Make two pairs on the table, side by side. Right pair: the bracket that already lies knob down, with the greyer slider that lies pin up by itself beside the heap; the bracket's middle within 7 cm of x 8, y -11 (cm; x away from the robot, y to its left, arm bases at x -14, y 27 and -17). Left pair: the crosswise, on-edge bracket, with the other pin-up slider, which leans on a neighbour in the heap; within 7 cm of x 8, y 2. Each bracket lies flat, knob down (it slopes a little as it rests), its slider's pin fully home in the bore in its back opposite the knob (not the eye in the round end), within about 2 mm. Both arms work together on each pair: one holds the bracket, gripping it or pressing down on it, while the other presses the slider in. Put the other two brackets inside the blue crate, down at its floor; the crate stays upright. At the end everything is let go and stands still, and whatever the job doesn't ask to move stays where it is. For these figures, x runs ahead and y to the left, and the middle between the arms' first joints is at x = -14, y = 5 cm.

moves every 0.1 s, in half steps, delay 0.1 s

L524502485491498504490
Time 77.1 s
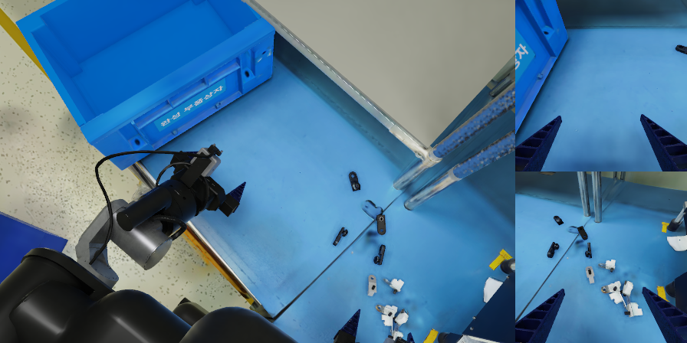C574 R568731242536556575591497459104e515669133 L488736322553560560574501433104e414691228

L548506471483496506490
L566498467481498503483e544526531
L564500466479498504488e535524547
L562500467480498506483
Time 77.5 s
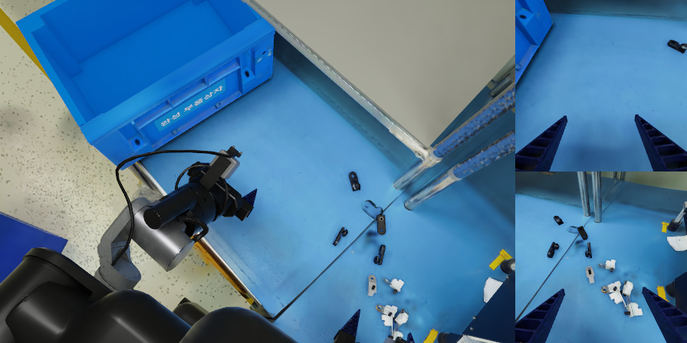C574 R568731242536556575591497459104e515669133 L497737316548570553576496435086e422695231

L564502466480498506489
L564504466480498506484e549518550
L562502467481496503489e542514558
L559504469483500506483
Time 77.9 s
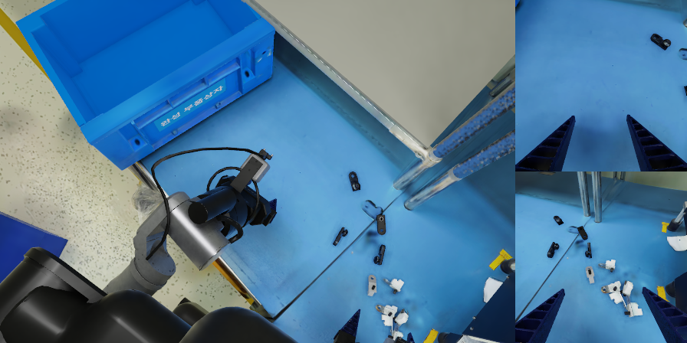C574 R568731242536556575591497459104e515669133 L509738309543580542579489439066e433699240

L561506465480498506488
L563506464480498506484e546502563
L561504465480500506489e543498567
L558504468483500506483
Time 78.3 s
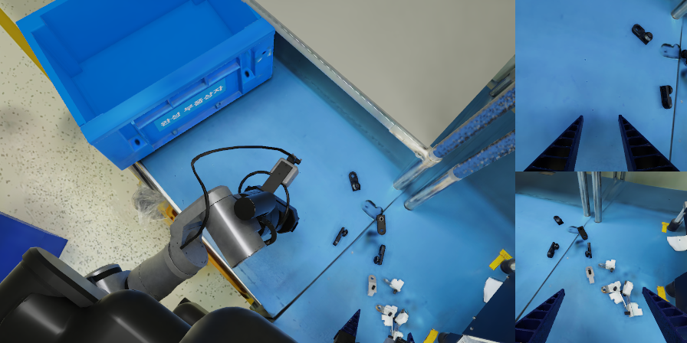C574 R568731242536556575591497459104e515669133 L521740301539587530580483443045e444700251

L557504466482500505488
L559504462479500504494e546486556
L557502466482500505500e544482557
L531502485491502504500
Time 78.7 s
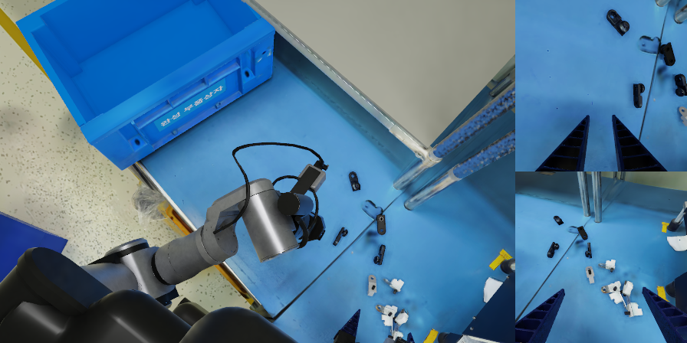C574 R568731242536556575591497459104e515669133 L534741293536592516582478447031e453698261

L526502485492502503500
L532504479489500502500e525486531
L537500476488500500500e523484535
L516502492
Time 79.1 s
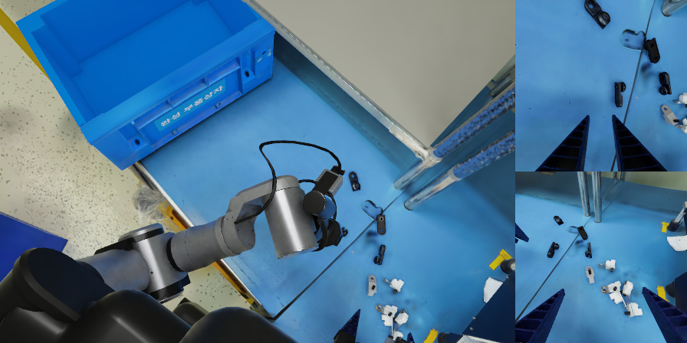C574 R568731242536556575591497459104e515669133 L540741289535593509582474448031e459695267

L515504493497502502500
L516508492494500502500e508488528
L520506490e506486534
L509508499499502503500
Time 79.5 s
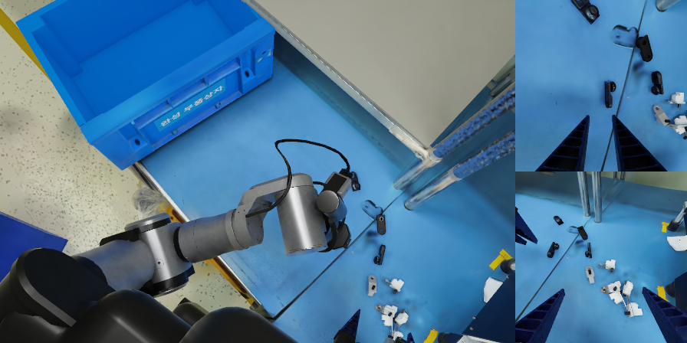C574 R568731242536556575591497459104e515669133 L544742286534594505582473450031e461693271

L510506493
L511504495497500499500
L513502494e501484535
L511504495496500500500e499480543
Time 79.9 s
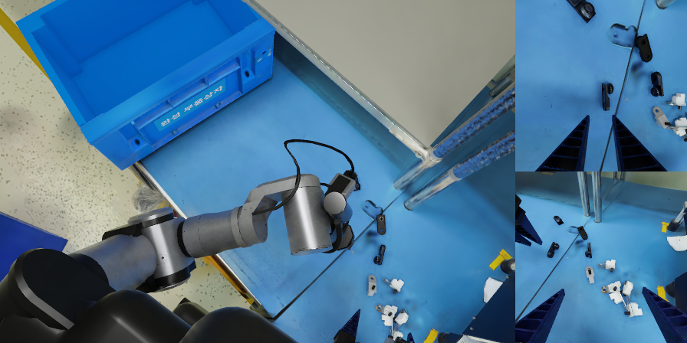C574 R568731242536556575591497459104e515669133 L546743285534594503582472450031e463692274

L504506502
L504502500
Le499496510
Le499496510
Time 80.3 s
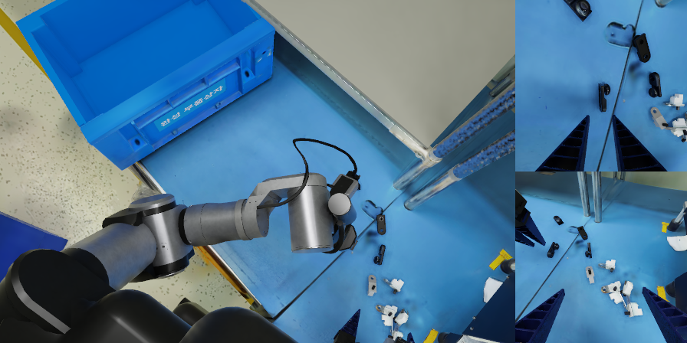C574 R568731242536556575591497459104e515669133 L547744285533594502582473450031e463690279

hold
hold
hold
L505514497
L510528493
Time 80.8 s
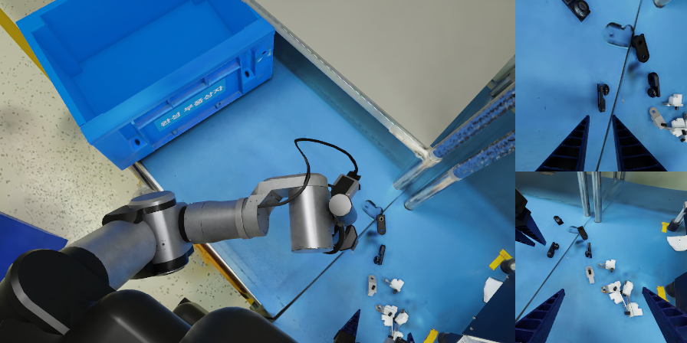C574 R568731242536556575591497459104e515669133 L548744285533594502582472450031e463689280

L512534492
L511536495e504488521
L508530497e502484529
L504524507
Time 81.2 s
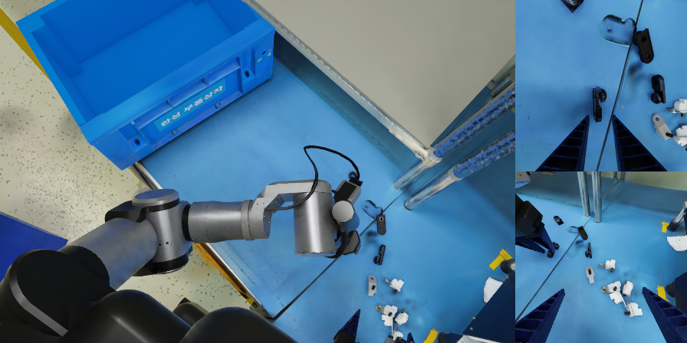C574 R568731242536556575591497459104e515669133 L550751284533594501582472450031e464688281

L503512501500500500469
L501502497500500500469
L502500496500500500484
L501500497500500500493
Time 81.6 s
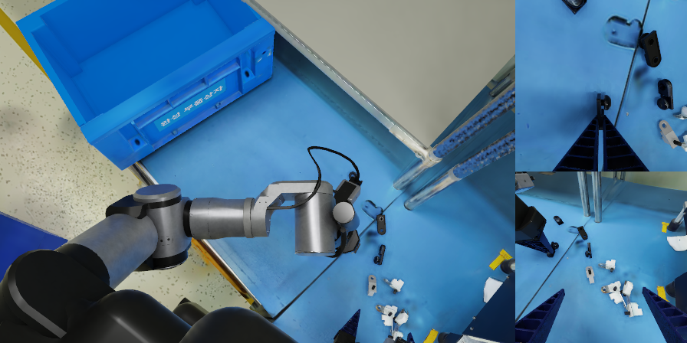C574 R568731242536556575591497459104e515669133 L550753285533594502582472450008e464687282

L501500497500500500493
L501500497500500500493
L498482501
L495464503
L485450517e485478543
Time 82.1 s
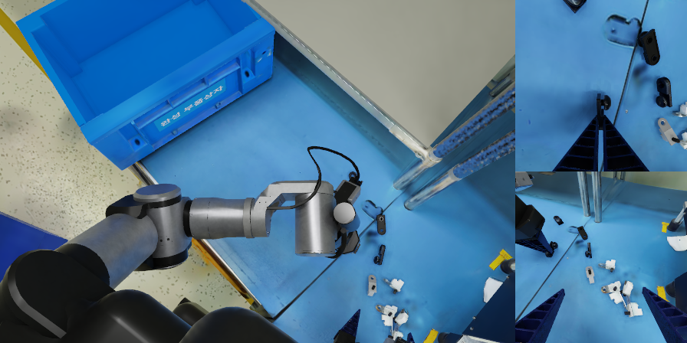C574 R568731242536556575591497459104e515669133 L550752284533595502582473450008e464687283

L475446523e476476551
L470444531
L473442525
L486466519
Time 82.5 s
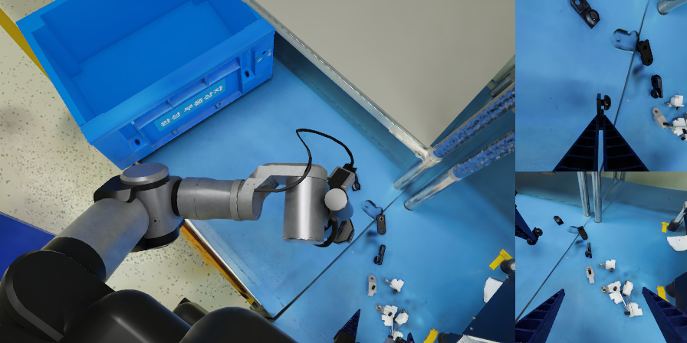C574 R568731242536556575591497459104e515669133 L544740289532595502582473450008e460683291

L499490506
hold
hold
L481484515
L463468531501500502493
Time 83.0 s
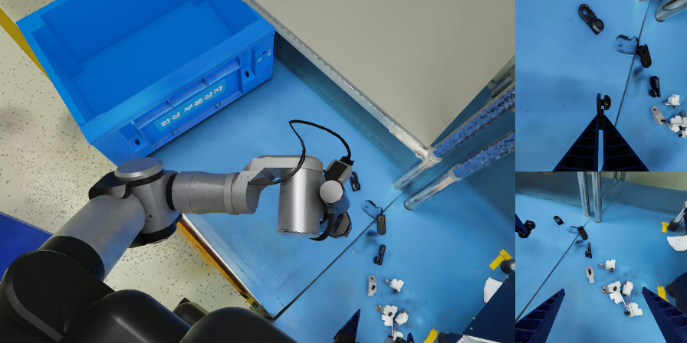C574 R568731242536556575591497459104e515669133 L542737291533594502582472450008e457682293

L456464543
L458464539501498502493
L455464541e463470538
L458464542e459464540
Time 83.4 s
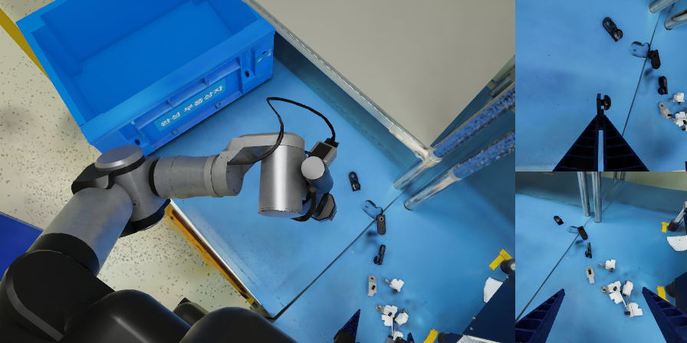C574 R568731242536556575591497459104e515669133 L533730298531595502583474451008e451679298

L459464543504500502493
L459462540
L458462542
L456464543501498502493e457456533
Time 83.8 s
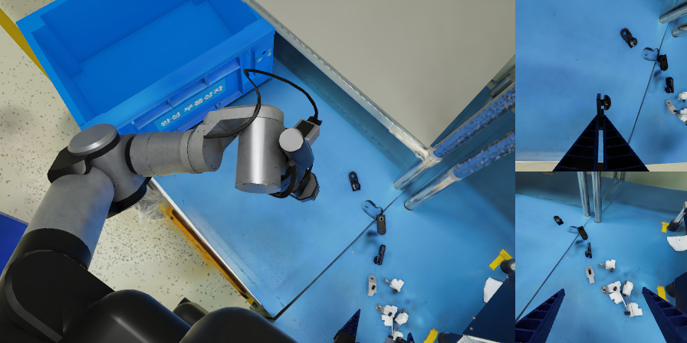C574 R568731242536556575591497459104e515669133 L524722307530595503583475450008e443673304

L455466541e455448534
L457464544504498502493
L457466540
L458464542
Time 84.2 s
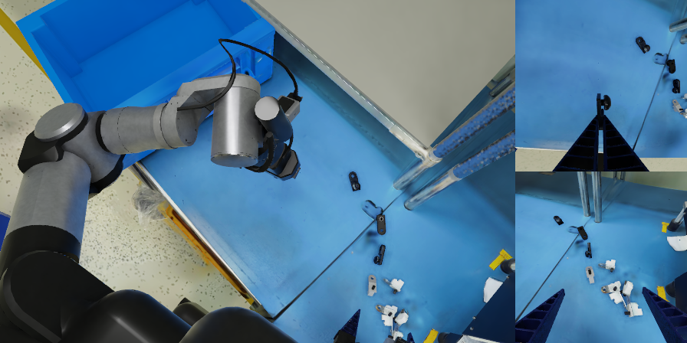C574 R568731242536556575591497459104e515669133 L515715315528596504584477452008e434664310

L455466541502498503493e457448518
L454466544e457442518
L456468545
Re509498496 L456468543503498501493
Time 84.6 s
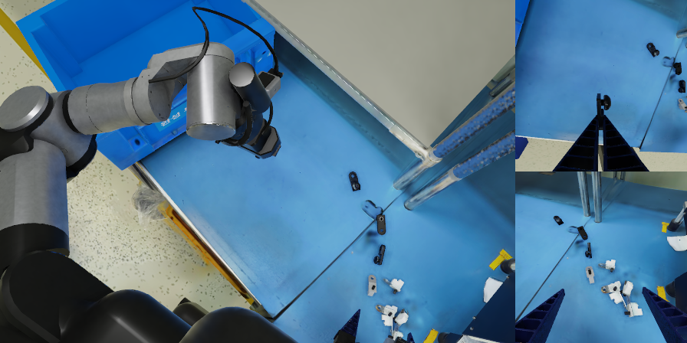C574 R568731242536556575591497459104e516669133 L505708324527596505585479452008e426655313

Re511498495 L456468543502496503493
L453468542e467452505
L454468544501498502493e463448502
L454470546504498502493
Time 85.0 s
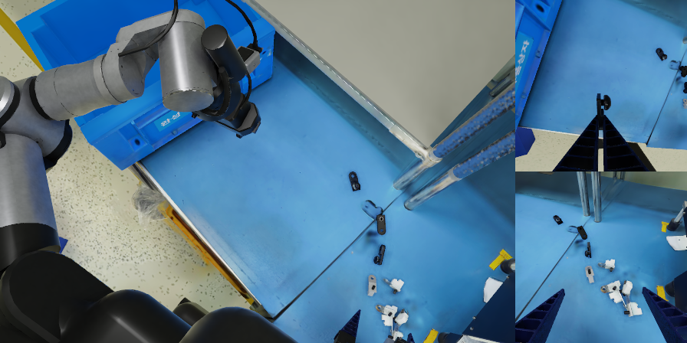C574 R568731241536556574591497459104e517669133 L496702332525597506586480453008e419648313

L456470543502498503493
L454470544502496503493
L456472545
L453472545501496502493e478460495
